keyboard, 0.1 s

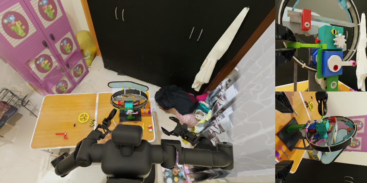R 241 1194 439, -73 26 63, 65 -1 76, 105. L -181 1255 564, 46 0 89, 0 100 0, 14. Camera 1521, 2 85 52, 100 -2 0

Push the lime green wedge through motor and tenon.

L> d2 x14
